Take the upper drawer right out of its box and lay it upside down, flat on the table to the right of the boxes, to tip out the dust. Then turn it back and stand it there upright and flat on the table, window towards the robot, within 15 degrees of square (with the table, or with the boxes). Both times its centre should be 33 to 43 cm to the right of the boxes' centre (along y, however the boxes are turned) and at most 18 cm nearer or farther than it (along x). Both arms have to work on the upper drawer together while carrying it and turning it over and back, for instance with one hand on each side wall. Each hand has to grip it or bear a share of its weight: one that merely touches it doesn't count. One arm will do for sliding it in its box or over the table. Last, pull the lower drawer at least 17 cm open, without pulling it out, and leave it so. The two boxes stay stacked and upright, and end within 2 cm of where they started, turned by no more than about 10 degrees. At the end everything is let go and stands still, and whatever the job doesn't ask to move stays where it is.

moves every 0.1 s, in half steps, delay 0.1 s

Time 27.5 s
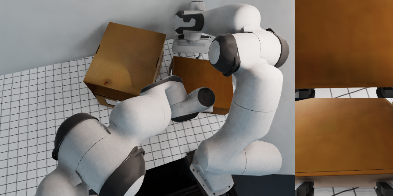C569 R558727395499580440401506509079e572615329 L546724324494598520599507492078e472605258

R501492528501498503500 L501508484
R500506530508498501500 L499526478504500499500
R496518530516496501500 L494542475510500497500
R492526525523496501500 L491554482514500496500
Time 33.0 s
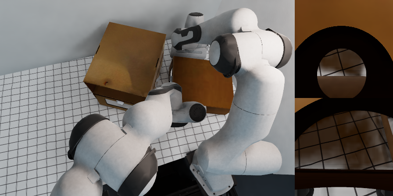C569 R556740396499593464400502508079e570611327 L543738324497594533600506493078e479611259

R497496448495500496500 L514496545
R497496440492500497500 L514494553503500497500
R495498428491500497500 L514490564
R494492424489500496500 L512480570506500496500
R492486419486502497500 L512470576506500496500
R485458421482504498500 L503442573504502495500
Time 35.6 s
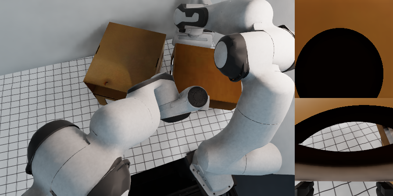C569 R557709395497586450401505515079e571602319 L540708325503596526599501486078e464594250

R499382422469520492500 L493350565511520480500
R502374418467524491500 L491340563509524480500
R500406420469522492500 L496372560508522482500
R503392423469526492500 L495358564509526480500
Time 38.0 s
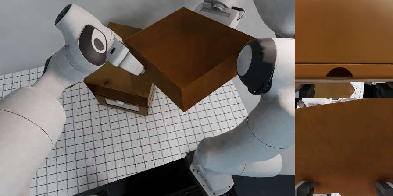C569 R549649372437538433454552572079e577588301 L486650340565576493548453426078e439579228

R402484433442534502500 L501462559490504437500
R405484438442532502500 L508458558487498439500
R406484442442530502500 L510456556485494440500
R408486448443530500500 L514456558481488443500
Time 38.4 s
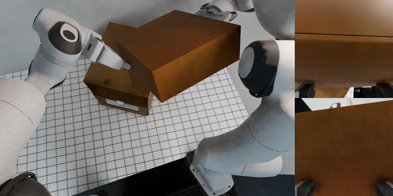C569 R541646370424519438464567565079e577586299 L476649342579560489538437432078e434581233

R409486450443530500500 L518454559479484444500
R412486455444530498500 L523456556476482447500
R413488458444530498500 L526458555475480449500
R415488463444528496500 L530460555472480452500
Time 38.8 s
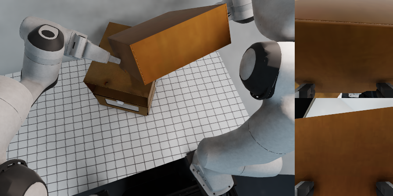C569 R535643371414502449471580552079e576585297 L470646344590543491531423444078e430582236

R419488466444526496500 L534462554471478456500
R423488472443526493500 L541464554470478458500
R427486477443526493500 L545466553469478462500
R432486481444526491500 L553468554468478464500
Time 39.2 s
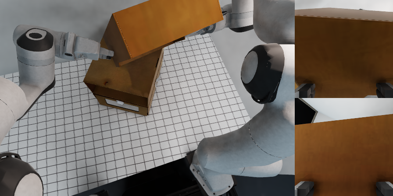C569 R531641374407490465477591535079e576584294 L467642347596528497525411461078e428583237

R434488482443524489500 L557470555467476468500
R439488481444524485500 L564470555464476469500
R441488482444524483500 L569470559464476471500
R445488481445524481500 L576470557465476471500
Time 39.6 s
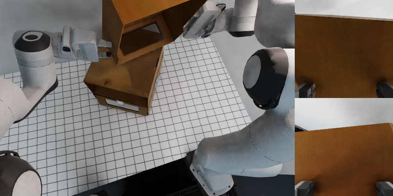C569 R530638381402486484483598514079e576582289 L467639351598518505519404481078e427583238

R449488483446522479500 L582470556465476473500
R454490480448522478500 L589470554464476475500
R457490479448522478500 L593470549463478477500
R461492472450520474500 L598470546463478479500
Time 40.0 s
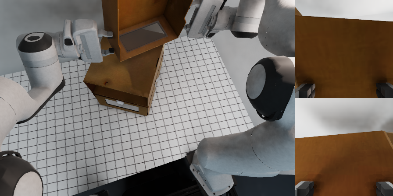C569 R532636387400493504492599494079e575579283 L470636356598510515510401502078e428583238

R464492464451520471500 L600470542465480480500
R468492457453518469500 L603470537464480481500
R472494452454518467500 L608470530465480484500
R477494444455516466500 L612472525465482484500
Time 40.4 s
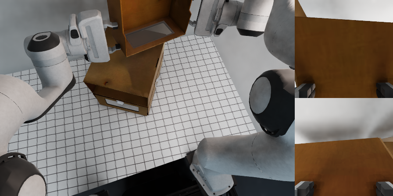C569 R538633392403507521501597474079e574577274 L475633361597506524501402522078e430583238

R481496439455518466500 L616474520465482486500
R487496432455518466500 L619476515464484488500
R491498427457518466500 L623478512463484490500
R497500423457520466500 L625482507465486492500
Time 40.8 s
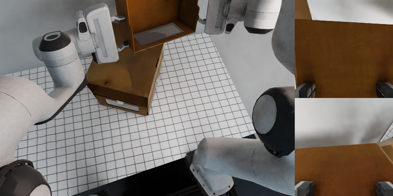C569 R546631393410527534510589455079e572576265 L483631363594506532492409541078e433582236

R500502420458520467500 L628486501464488494500
R502508414459522465500 L631492494463490496500
R504512413458524467500 L633498488462494500500
R508520408460524467500 L635504481463496502500
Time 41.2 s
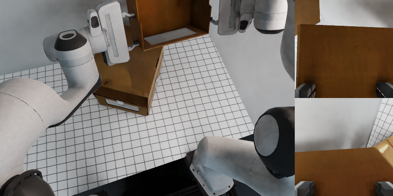C569 R557630390422547542514577438079e570576256 L492630364591513539488419557078e437581234

R511524406460524467500 L639510476462498506500
R510534402460524467500 L641518472463500509500
R510542402462524470500 L640524467463502509500
R489536416470516477500 L622518472475506506500
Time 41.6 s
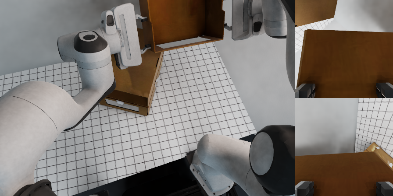C569 R570633383439566543515563424079e567577249 L502634362588525540487432572078e440581233

R484544416471516480500 L620524469477508507500
R484552416470516477500 L622534470475508506500
R480552421471514480500 L620536471477508505500
R485558419472514478500 L625542469477508507500
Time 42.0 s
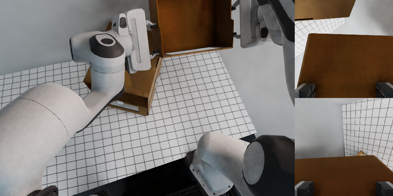C569 R578638376451577541513553416079e564578245 L509639359585536538488442581078e442581233

R489562416471516480500 L627548467475508506500
R490566416472516478500 L629552468475510506500
R492572419472516478500 L630558466475510506500
R491576421472514478500 L628562465475508506500
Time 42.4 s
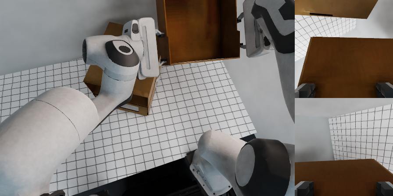C569 R586647369463586535511541410079e561578243 L517646354582547534490452587078e444581234

R490580423470514477500 L627564463475508506500
R478564433476510483500 L616548470480508504500
R476568439475508485500 L616548470482508502500
R477574444475508485500 L614550469482508504500
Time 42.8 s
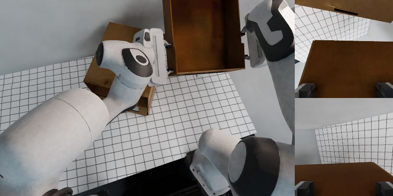C569 R593656363473592527509531405079e558578244 L523656350577556530492463592078e446582236

R483586444472508482500 L620556465479506506500
R476576452475506485500 L613546471482506502500
R478582454475504485500 L614548469483504501500
R477590456473502487500 L612550468481502500500
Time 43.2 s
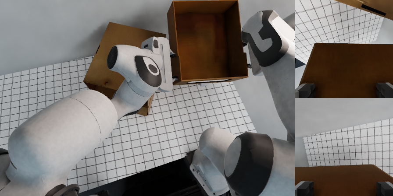C569 R599665357482596520508522403079e557578246 L528665345573564525492471595078e447584239

R479600455472500484500 L615556467480502504500
R473588461475500487500 L608544474483502501500
R472594463475498487500 L608544475483500501500
R471592467477496488500 L606542479485498501500
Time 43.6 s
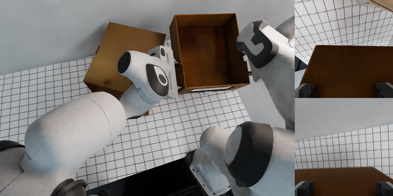C569 R603675353488599511510512401079e558577251 L532674340568571521490481598078e450585241

R469592466477496488500 L604540480485498501500
R467588468479496488500 L601536484487498500500
R464578469480496491500 L597528489489498496500
R459568471482496492500 L593522494491498495500
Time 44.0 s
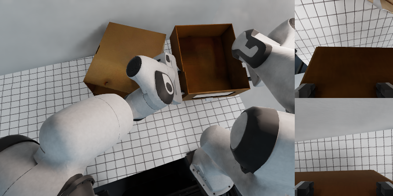C569 R607684352493600504513505401079e561577256 L535681336563576517488488599078e452587243

R457558473484498492500 L592516497494498494500
R456552474486498493500 L589510501496498492500
R454548474486498493500 L588508502498500493500
R454546474487498494500 L587506504498500493500
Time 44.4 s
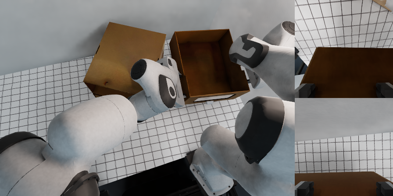C569 R608689351496600501516501401079e564576260 L537685334561578516485492599078e453588244

R452546473487500494500 L587506504498500493500
R453548471487500494500 L587506504498500493500
R451544471487500495500 L585502506499500491500
R450538472489500496500 L584496508501502492500
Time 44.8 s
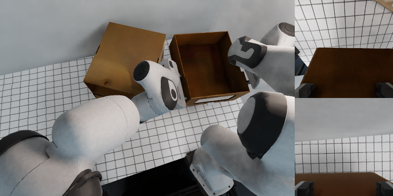C569 R609691351498600499517499401079e565576262 L538687333560579515484494599078e454588245

R448532472491502497500 L581492511503502491500
R448528474491502497500 L580488513503502491500
R448528474491502497500 L580488513503502491500
R448528474491502497500 L580488513503502491500
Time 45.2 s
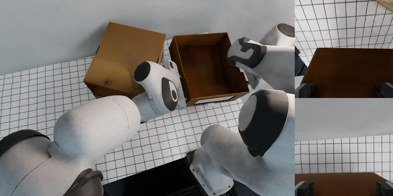C569 R609692351498600498517499402079e566576263 L538688333559579515484494598078e455588245

R448528474491502497500 L581488511503502491500
R448528474491502497500 L581488511503502491500
R448528474491502497500 L581488511503502491500
R453544463487500494500 L588502502499500491500
R459562452486500493500 L594514492497498490500
R462590457482494490500 L603542491493492496500
R461612466480490489500 L606564492491488497500
R460626476479486488500 L609578497487484500500
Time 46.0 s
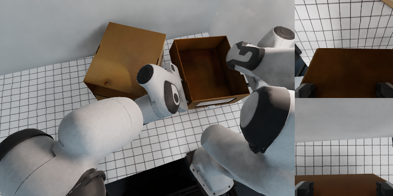C569 R611697349503600495520495402079e569577267 L540693329557581513481498598078e457590247

R452612479482488492500 L603564508492486497500
R448612484485488495500 L600566517494486498500
R448610493489488496500 L600566528497486497500
R447604495491488495500 L602562535499486496500
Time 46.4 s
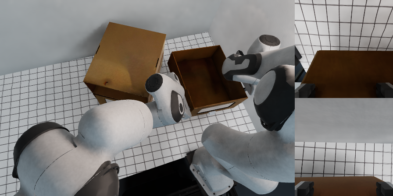C569 R612711350509599491527489404079e578578277 L543705325551585511474503597078e462594251

R446600498494490498500 L597564539502486494500
R446594498496492501500 L593566544504488495500
R447580495497494501500 L588552545506490494500
R446566492 L585540548506492494500
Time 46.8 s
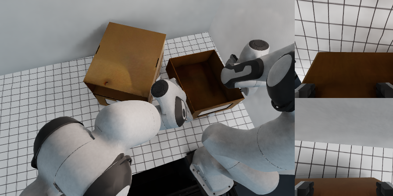C569 R613721353512599491532488406079e587582285 L545716325547587511469505595078e467599254

R444554490 L581528549509492492500
R443548489500498500500 L577522547509494492500
R443544489 L573516546509494492500
R441544486 L571516545509494492500
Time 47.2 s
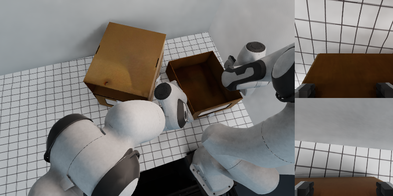C569 R614725355513599492533488407079e591585290 L546722326545588512468504595078e470603257

R442542484501500503500 L571516545509494492500
R444542485 L571516545509494492500
R444544483 L570518543509494492500
R500500500500500500500 L500500500500500500500
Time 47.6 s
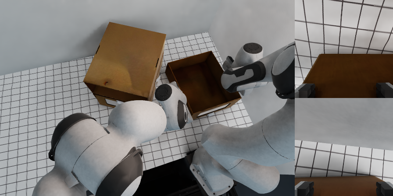C569 R612727356513599492534488407079e593586291 L545725326544589512467503594078e471604257

R500500500 L500500500
hold
R495502496
R496502494
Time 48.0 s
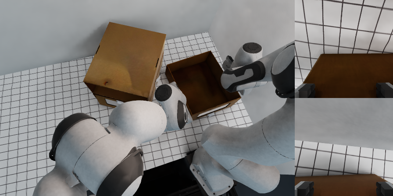C569 R613727357513599493533488406079e593586292 L545725326544589512467503594078e471604258

R499506497 L497504501
R504508501 L497508501
R508512503502500501500 L497512503
R509514503 L499514504
R511516504 L499516504
R511518506 L500520506501500496500
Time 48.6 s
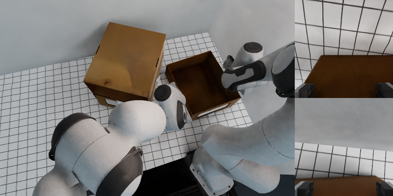C569 R614727357513599493532489406079e593586292 L544725326543589512467503594078e471604258

R507516504 L502520507
R501514503 L504518508
R497512501 L504518508
R498508499 L506518506
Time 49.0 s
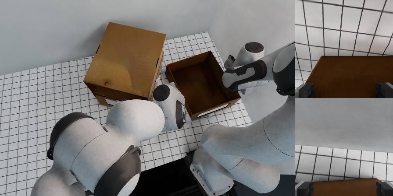C569 R615728358513599492532489406079e594587293 L544726325544589512467504594078e470604258

R498508499 L506518506
R498506499 L506518506
R496506499 L506518508
R496506499 L506514508
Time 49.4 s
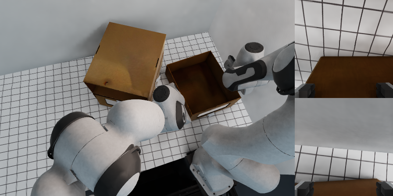C569 R615729358513599493533489406079e595587294 L544727325544589512467503594078e470605259

R496504499 L508508509
L509502511
L509496510
L506496506
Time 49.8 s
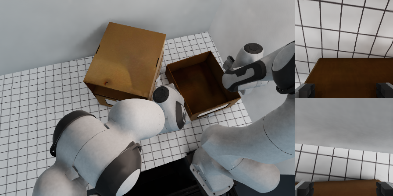C569 R615730358513599493534489407079e595588294 L544728326545589513467503594078e470607260

L504498501
hold
hold
hold
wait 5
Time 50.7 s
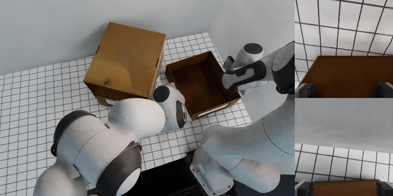C569 R615730358513599493534489406079e595588294 L545728327545588513466503594078e470607260

hold
hold
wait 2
R503482503505500498500 L498484493499502504500
R506468508511502493500 L498470487498506506500
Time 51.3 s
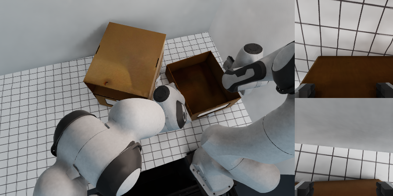C569 R615730358513599494533490406079e594587294 L545728326545588512467504594078e471606260

R507440515517502487500 L496442473494512511500
R509416518521502482500 L493414466493516514500
R501382517524498474500 L479380451493518521500
R493356514526494469500 L462356437492520525500
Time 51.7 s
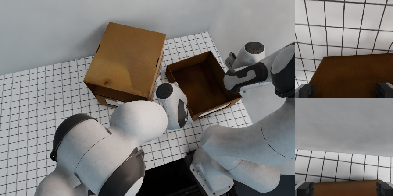C569 R616721362520598503532497405079e589584289 L547722323542590505475506597078e471602254

R476340502520488467500 L436350421492516529500
R477378492513490475500 L434388433496508524500
R471378480505486474500 L418396432498504525500
R458382467496478473492 L401408430500500525500
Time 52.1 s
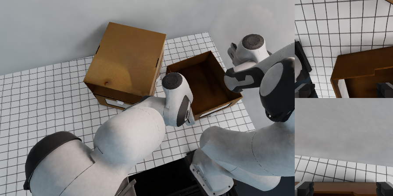C569 R613701364532593515538502407079e577578275 L543703316534594499484507598078e466590241

R445374462490470473492 L383406426499498527500
R428370452483462475491 L366402427501492528500
R443402457485470482500 L391426442502492520500
R436408451484466484500 L383430441504488520500
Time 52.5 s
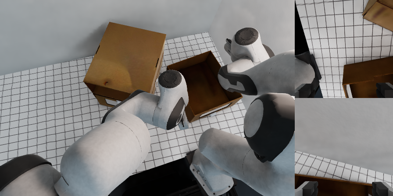C569 R605685361542589517551493414059e566576258 L530691309524597497483507598078e458583230

R441428450482468490496 L385444446504486518500
R438436452480466491500 L382452449506484519500
R438440453479466493500 L381454453507482517500
R453458463484474497508 L403466463506486513500
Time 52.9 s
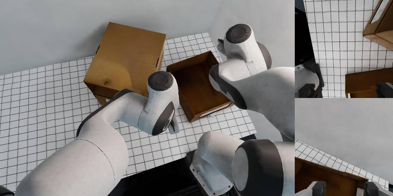C569 R597675356545588518562483424054e560579243 L518684304517599499479505598078e449578220

R455462464484474497496 L402468465506484513500
R454464461482472498500 L397470467506482513500
R447462459480468497500e516524423 L386470468506480513500
R457468466483474501500e517520438 L404476472507482511500
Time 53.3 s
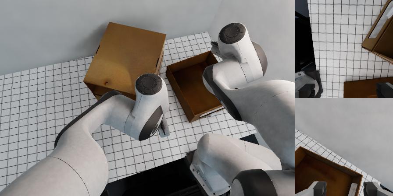C569 R591669352546587518570476433048e560581233 L507680301514599501473503596078e442576212

R453468463485472501496 L400474472507482511500
R452470460482470502500 L394476470507480511500
R447468457480468502500 L386474470506476513500
R455474464485474501500 L403480473507480511500
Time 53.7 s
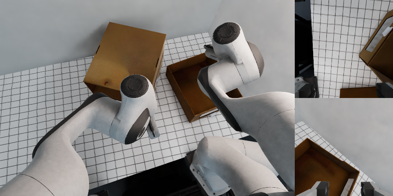C569 R585665348546587518578471444041e562584226 L496677299511599502467502594078e437576205

R453476463485472501500 L400480472508480509500
R452476460484470503500 L397480473508478509500
R445476456480466502500 L385482471507476511500
R455480464484472503500 L405484474507480511500
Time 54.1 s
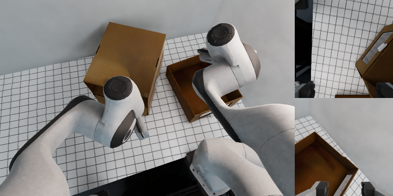C569 R578662345545587519583467456042e565586220 L485674298508600504460500592078e433577198

R453480463484470503500 L401484475506478508500
R452482460484468503500 L398486476506476508500
R445480458482464502500 L386486476505474510500
R455484464484472503500 L406490479505478510500
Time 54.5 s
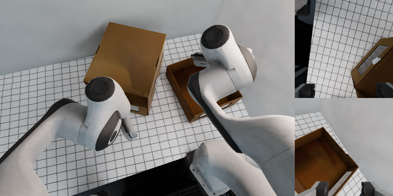C569 R572659341544587520588463469042e568589215 L473672297506600504453499588078e430578191

R454484461484470503500 L404490478506478508500
R450486460482468502500 L402490477506476508500
R445484458482464502500 L389490477505474510500
R453488463484472503500 L408492479506478508500
